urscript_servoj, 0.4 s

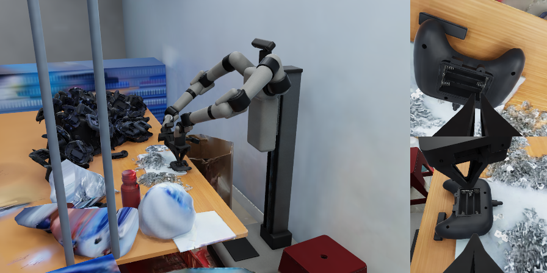R joints -40 51 -60 -79 32 -16 -57, 437 -123 78, -1 83 -56, 100 -1 -2, 0. L joints -60 20 -80 -81 -32 -13 -64, 425 -22 53, 2 -2 -100, -30 95 -3, 5. Camera 933 1689 832, -33 -88 -34, -94 35 0
servoj([-0.6946, 0.8923, -1.0530, -1.3874, 0.5523, -0.2851, -0.9894]) # right
rq_move(255) # right
servoj([-1.0533, 0.3452, -1.3908, -1.4180, -0.5601, -0.2325, -1.1163]) # left
rq_move(241) # left

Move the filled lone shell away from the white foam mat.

servoj([-0.7229, 0.9265, -0.9732, -1.3200, 0.5943, -0.3255, -1.1070]) # right
servoj([-1.0536, 0.3672, -1.4029, -1.4972, -0.4908, -0.0366, -1.1465]) # left
rq_move(236) # left
